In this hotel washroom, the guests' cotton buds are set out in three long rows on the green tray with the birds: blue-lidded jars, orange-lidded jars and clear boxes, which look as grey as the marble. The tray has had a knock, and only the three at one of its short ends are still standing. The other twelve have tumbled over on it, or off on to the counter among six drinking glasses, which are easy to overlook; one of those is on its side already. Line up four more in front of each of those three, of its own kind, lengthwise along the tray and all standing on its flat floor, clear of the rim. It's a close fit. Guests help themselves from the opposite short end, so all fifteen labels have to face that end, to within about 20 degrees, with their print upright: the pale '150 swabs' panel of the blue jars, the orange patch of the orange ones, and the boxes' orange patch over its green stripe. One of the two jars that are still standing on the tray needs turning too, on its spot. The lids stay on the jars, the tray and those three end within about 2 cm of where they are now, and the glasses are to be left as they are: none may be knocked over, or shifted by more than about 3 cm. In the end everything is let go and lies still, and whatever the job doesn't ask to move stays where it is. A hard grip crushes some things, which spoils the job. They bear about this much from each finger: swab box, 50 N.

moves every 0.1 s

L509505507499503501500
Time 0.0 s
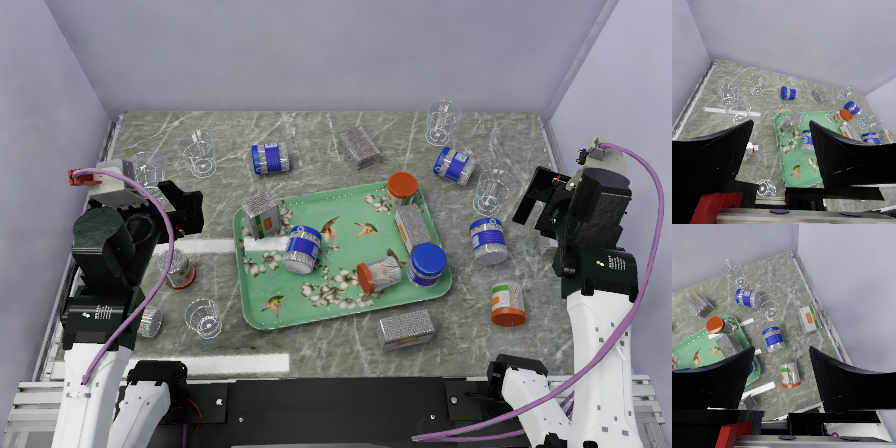C559 R594672369525549583595506468086 L432664367507516598595469498087

L518510514499506503500
L529514518498511504500
L536516520500513505500
L539513516502515505500
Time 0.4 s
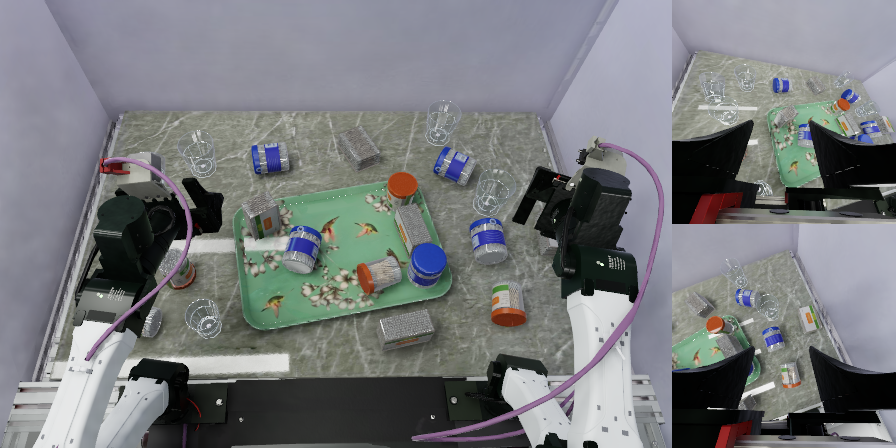C559 R594672369525549583595506468086 L441670372518523596595470489087

L541509512505516504500
L540505509507516504500
L541505505508516503500
L543507502508517503500
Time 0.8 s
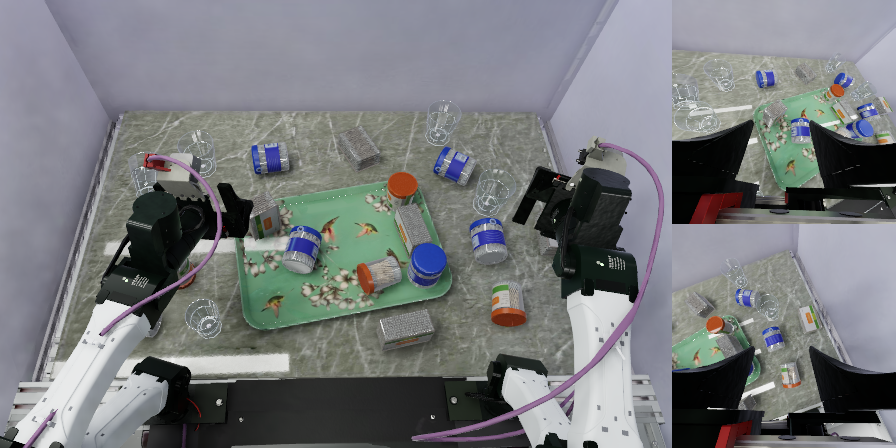C559 R594672369525549583595506468086 L454677374532525591593474475087

L544505500508518503500
L544506499508518503500
L545507498509518502500
L545508495509519502500
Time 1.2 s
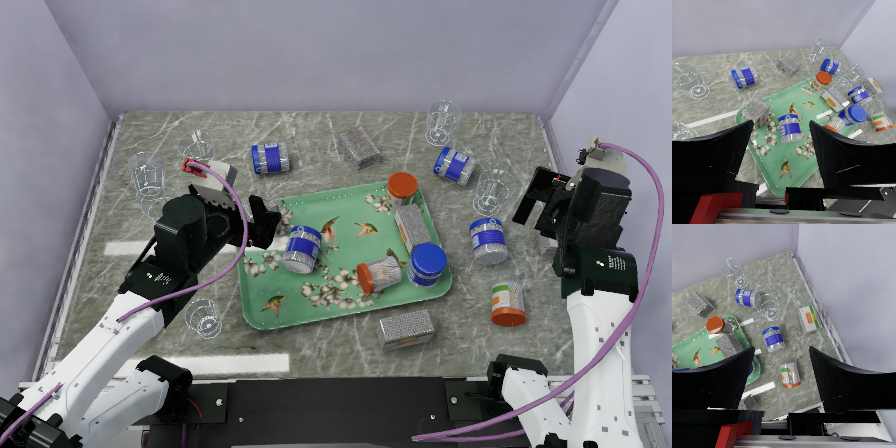C559 R594672369525549583595506468086 L467683373546525585588477459087

L546507494509519502500
L545506493510519501500
L545508491510519501500
L545510490510518501500
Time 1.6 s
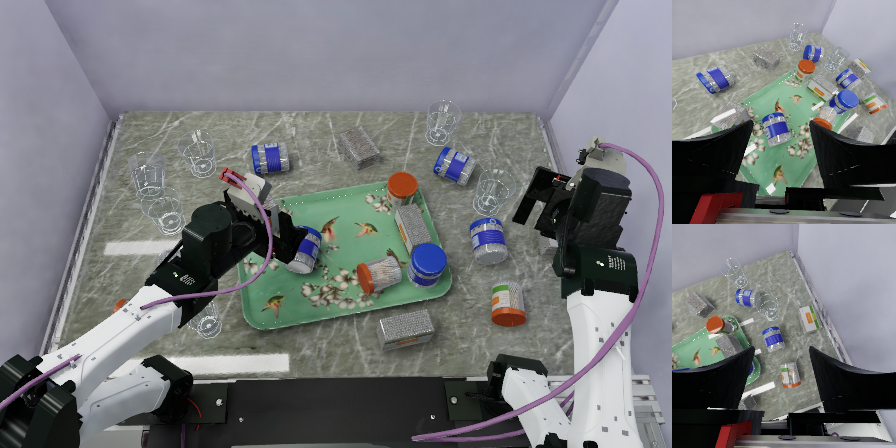C559 R594672369525549583595506468086 L480690371560525576580481443087

L545509489510518501500
L545508488510519500500
L544507488510519500500
L543507487510519499500
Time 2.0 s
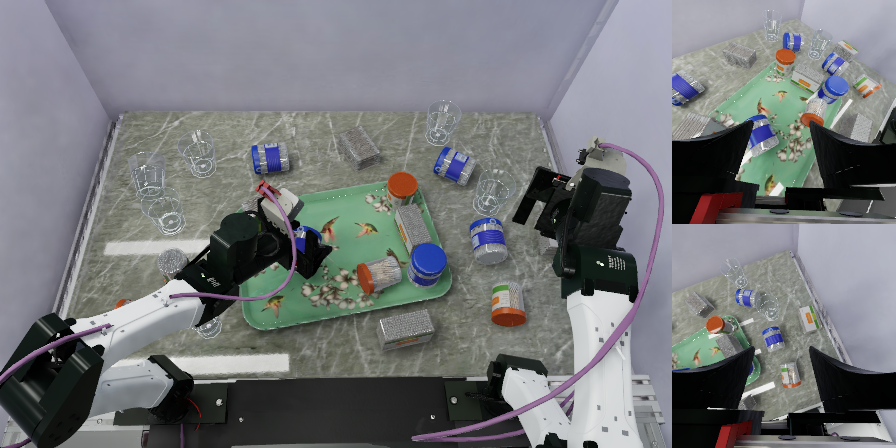C559 R594672369525549583595506468086 L492697368571525566570485430087

L545506487511519499500
L546504486512520498500
L547503487512520498500
L543500488512519497500
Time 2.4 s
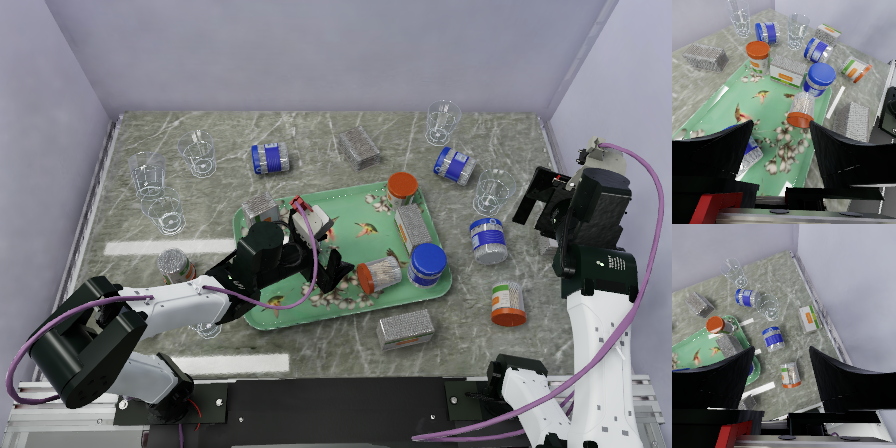C559 R594672369525549583595506468086 L504706363581526553557490418087

L541496490512518496500
L536490493512516494500
L532488494512515494500
L524485496510511494500
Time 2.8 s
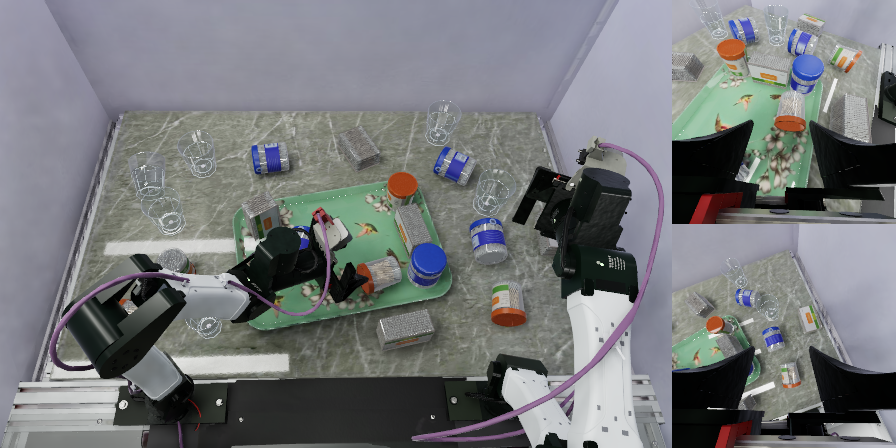C559 R594672369525549583595506468086 L512711361587525543546493411087

L521486496509510495500
L520487496509510495500
L517488497508508495500
L515491496507508496500
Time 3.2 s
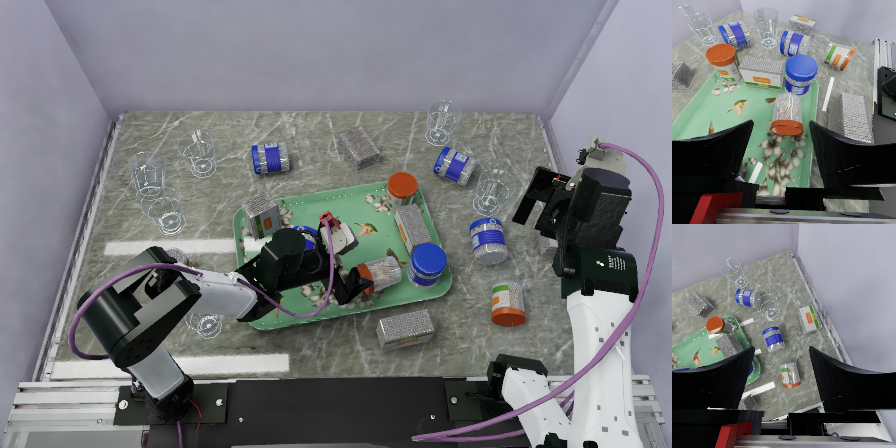C559 R594672369525549583595506468086 L515712361589523539541495409087

L514490496506507496500
L513490497506507496500
L511492498505506497500
L509493498505505497500
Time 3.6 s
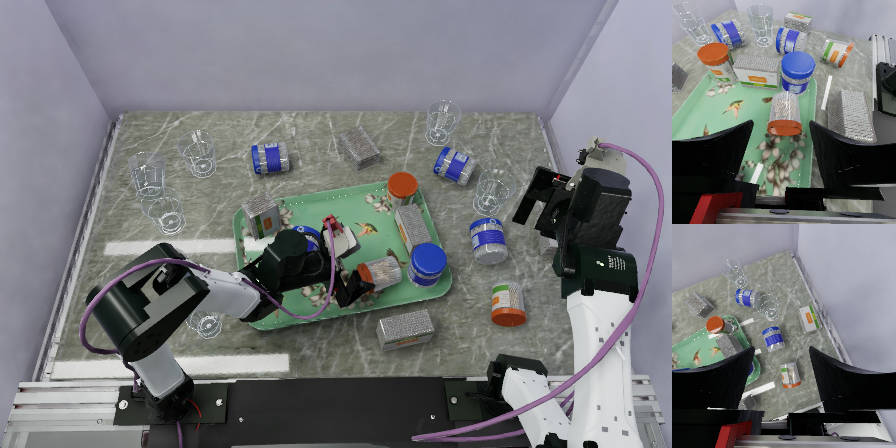C559 R594672369525549583595506468086 L516714360590523536538496408087

L508493499505504497500
L507491500505504497500
L507491499504503497500
L507489499504503497500
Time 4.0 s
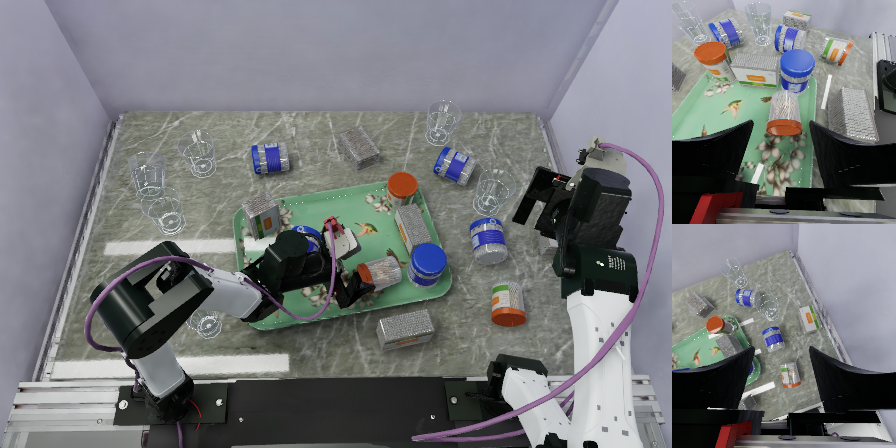C559 R594672369525549583595506468086 L517716360591524535537496407087

L506489500504503497500
L506489499504503497500
L506489499504503497500
L506490500504503497500
L505491500503502498500
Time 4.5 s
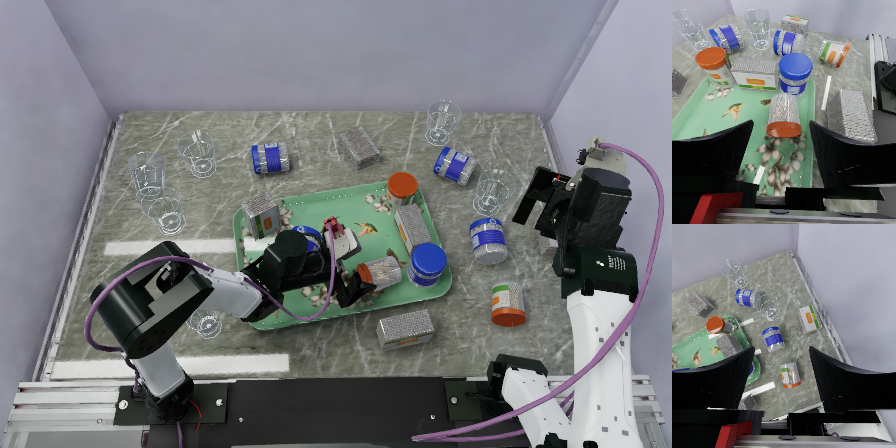C559 R594672369525549583595506468086 L517714360592521534535498407087

L504493500
L502497499
hold
hold
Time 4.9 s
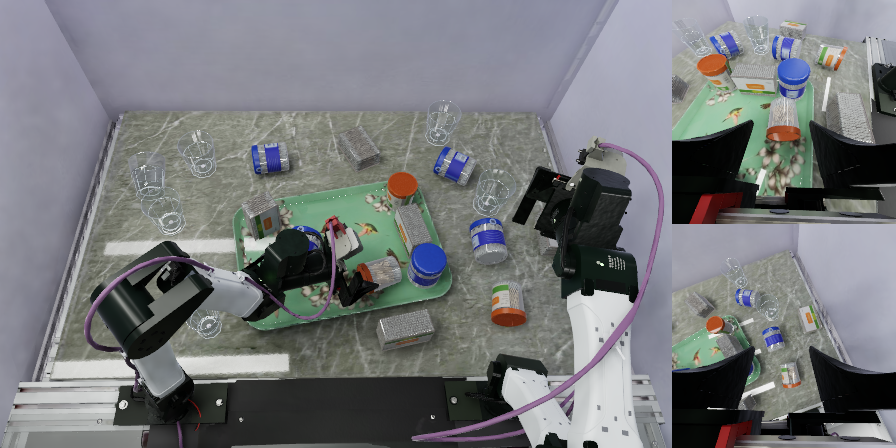C559 R594672369525549583595506468086 L518713360592520534534499406087

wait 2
L497512498499498500500
L496522495498497501500
L495527495498496501500
L494532496497496502500
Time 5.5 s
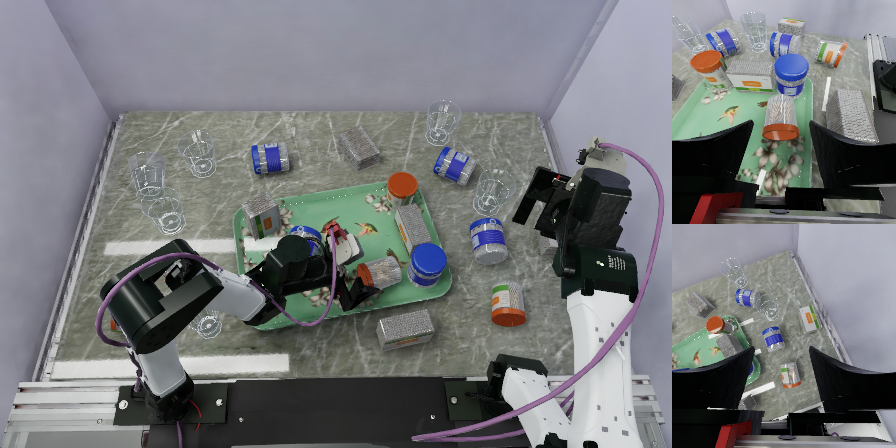C559 R594672369525549583595506468086 L519715358592520533534500406087

L496526501499496500500
L497516503500496499500
L497514502500497499500
L496513501499497499500
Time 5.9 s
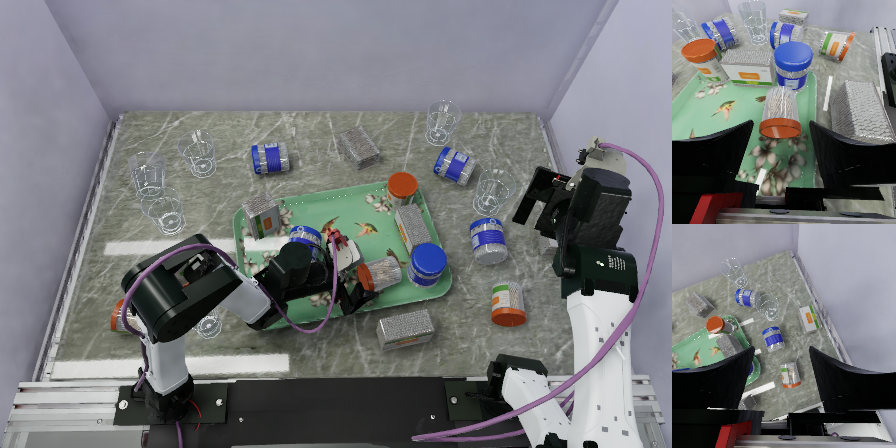C559 R594672369525549583595506468086 L519721359592520534535500406087

L496513501
L495516500498498500500
L495516500498498500500
L495516500498498500500
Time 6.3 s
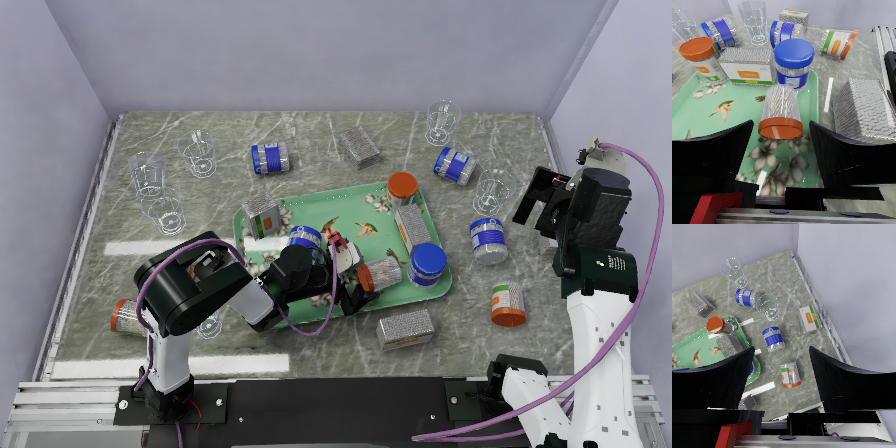C559 R594672369525549583595506468086 L520724359592519535535500406087

L494515500498498500500
L495510499
L496506499
L496505499
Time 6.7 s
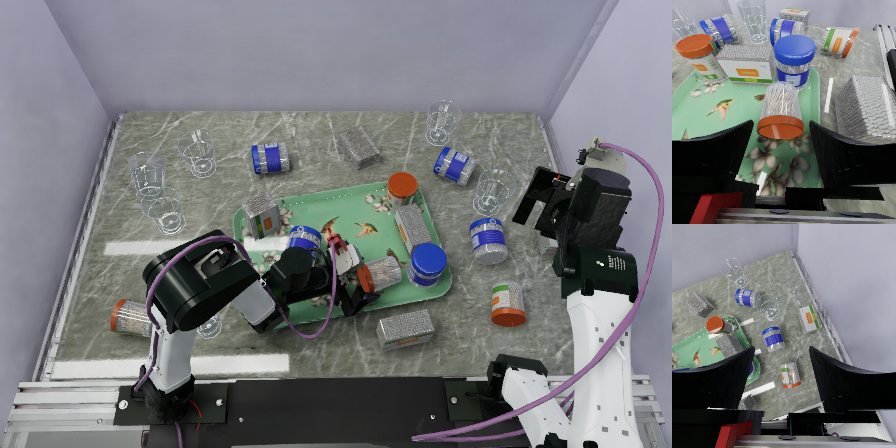C559 R594672369525549583595506468086 L520725359592518535535501406087

L495506499
L495506499
L495506499
L495506499498498501460
L495507499498498501460
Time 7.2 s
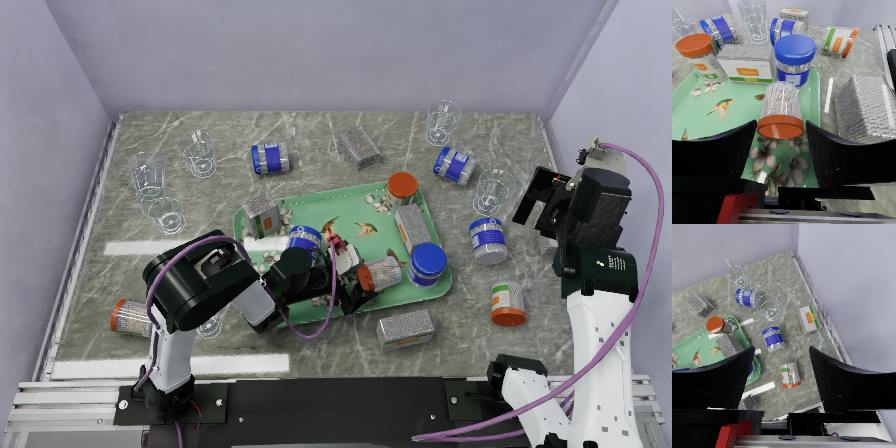C559 R594672369525549583595506468086 L520725359592518535535500407071

L496506499498499500460
L497505500499499501460
L498505500499499501460
L498505500499499501460
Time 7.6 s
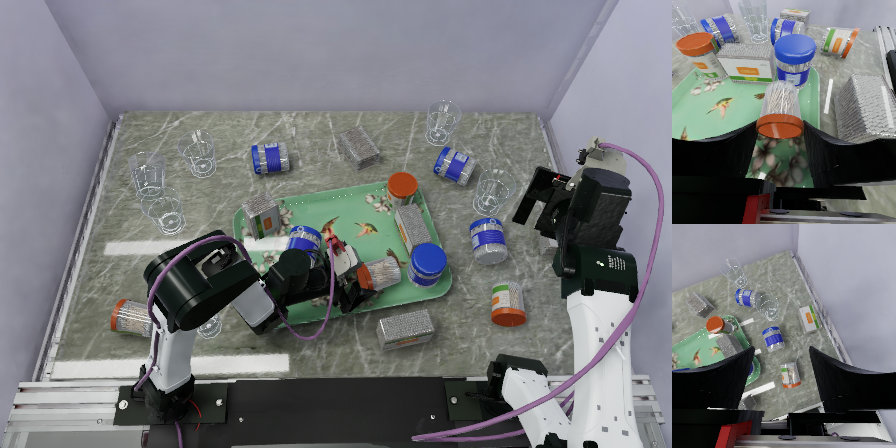C559 R594672369525549583595506468086 L519725359592517535536500407066

L498505500
L499504499
L499504499
L499504499
L499504499
L499504499
L499504499
L499504499
L499504499
L499504500
L499504499
L499504500
L499504500
L499504499
L499503499
L499503499
L499503500
L499503499
L499503499
L499503500
L499503500
L499503499
L499503499
L499503500
L499503499
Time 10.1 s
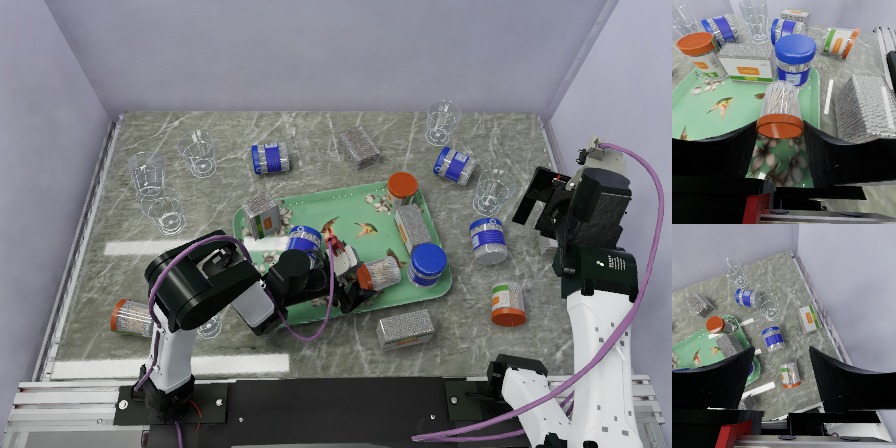C559 R594672369525549583595506468086 L519725359592517536536500407066

R489503504501494501478 L500490501
R478506509501489502478 L501477502500500500490
R466509514501483503484 L500464501499500502490
R457507519503478503500 L499454500499500504490
